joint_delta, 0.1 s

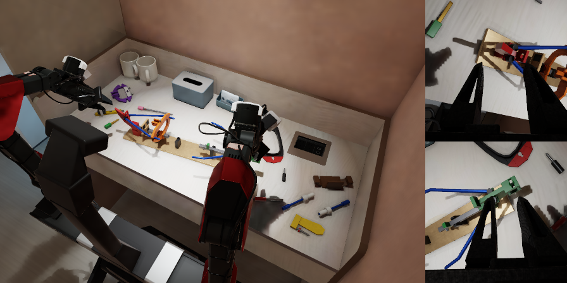R joints 18 97 -82 33 -10 35, 374 -235 201, 71 4 -71, -24 -93 -29, 19. L joints 3 87 -62 33 -16 -37, 297 318 154, 59 -17 -79, 46 -73 50, 36. Camera -192 -428 854, 57 35 -74, 52 -85 0

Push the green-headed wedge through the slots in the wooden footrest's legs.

R500500500500500500501 L529473586413489593499
